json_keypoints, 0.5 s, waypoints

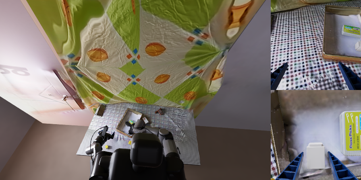R 388 88 28, 17 29 -94, 86 -51 -1, 49. L 337 312 125, 78 -21 -59, -24 -97 2, 101. Camera -62 17 1338, 63 4 -78, 7 -100 1
{"right": {"points": [367.9, 53.1, 140.8, 357.8, 105.8, 27.9, 417.7, 70.6, 27.5]}, "left": {"points": [243.2, 337.3, 195.5, 322.3, 253.5, 126.4, 351.9, 370.8, 124.0]}}

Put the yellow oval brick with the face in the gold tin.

{"right": {"points": [316.1, 29.1, 212.1, 301.7, 93.8, 103.9, 375.4, 56.3, 103.3]}}
